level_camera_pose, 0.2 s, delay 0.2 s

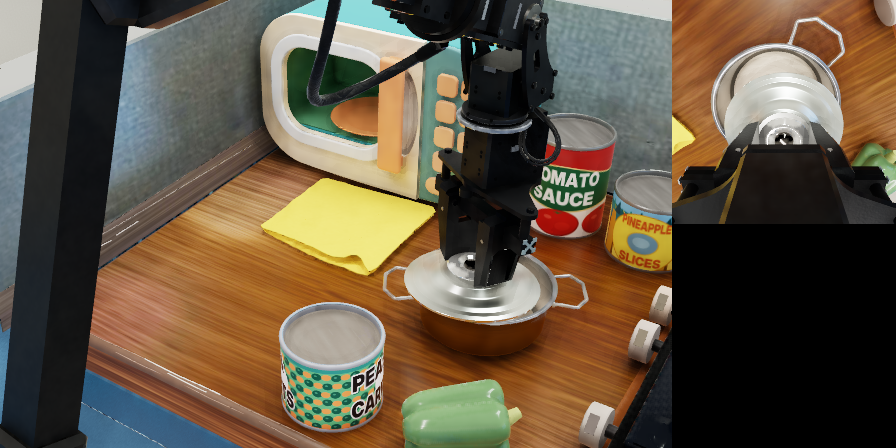R 94 338 519, -3 100 -4, 43 -3 -90, 35. Camera 402, 0 52 86, 100 0 0
R523585380497600496543497410035

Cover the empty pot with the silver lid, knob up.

R525583381500600499543499409000
